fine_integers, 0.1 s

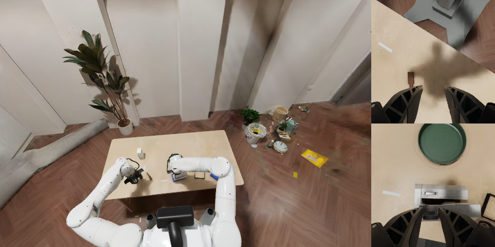R 457 2 130, 25 6 -97, 26 -97 1, 20. L 419 292 123, 2 -17 -99, -55 82 -15, 30. Camera -78 -30 1257, 68 -5 -73, -7 -100 0
45657,174,12989,-30664,-4111,-4040,1995,41872,29184,12309,8929,-29663,2634,3033

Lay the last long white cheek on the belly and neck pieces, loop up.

45671,-96,12815,-30687,-3261,-4118,0,41869,29193,12300,8926,-29665,2634,3014
